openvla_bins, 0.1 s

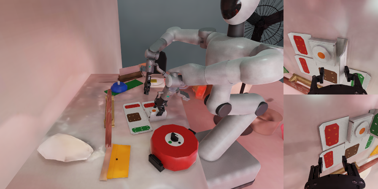R 32 -16 1138, -14 99 6, 22 9 -97, 48. L 90 91 975, -26 60 75, 23 80 -56, 49. Camera 646, -1 -86 -51

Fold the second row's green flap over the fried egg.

129 129 128 128 128 127 174 127 124 132 128 128 128 174
